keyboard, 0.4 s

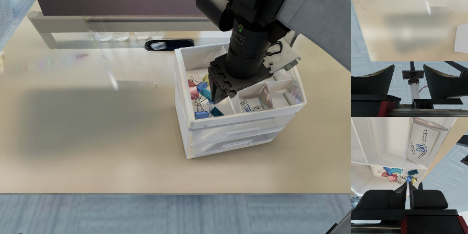R 96 340 257, 11 98 15, 40 10 -91, 6. L -358 238 214, 1 88 47, 100 -1 0, 87. Camera 550, 0 85 52, 100 0 0

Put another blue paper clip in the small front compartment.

R> d44 r10 s6 i2 l4 x6
